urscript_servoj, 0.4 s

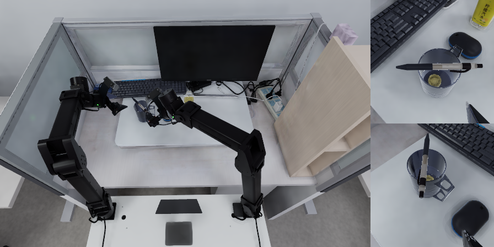R joints 48 109 98 -30 1 1, 370 93 228, 52 55 -66, 73 -69 0, 79. L joints 10 97 87 -45 43 44, 434 269 224, 51 -59 -62, -74 -67 2, 86. Camera -186 -27 950, 56 0 -83, -1 -100 0
servoj([0.8352, 1.9024, 1.7031, -0.5182, 0.0258, 0.0202]) # right
rq_move(23) # right
servoj([0.1731, 1.6914, 1.5110, -0.7872, 0.7524, 0.7752]) # left
rq_move(5) # left

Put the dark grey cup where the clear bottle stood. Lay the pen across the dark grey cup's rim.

servoj([0.8374, 1.9063, 1.7047, -0.5219, 0.0335, 0.0300]) # right
rq_move(21) # right
rq_move(0) # left
